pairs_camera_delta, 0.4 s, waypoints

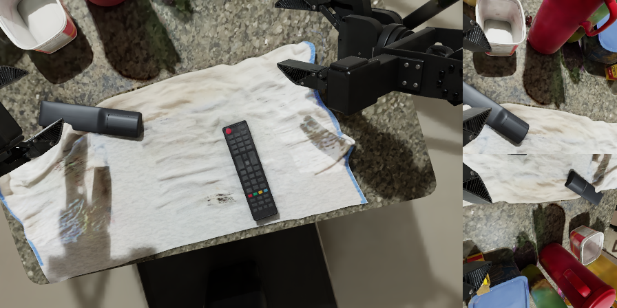R 69 -168 553, -66 -31 68, -9 -87 -49, 76. L -271 -77 579, 27 -49 83, 48 81 33, 75. Camera 717, 0 4 -100

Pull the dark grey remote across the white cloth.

R: position x=+3 y=+31 z=+12 rotation rx=+1.7 ry=+16.9 rz=-20.2 grip=-1 | L: position x=+28 y=+25 z=+27 rotation rx=-12.4 ry=-14.0 rz=+18.2 grip=-1
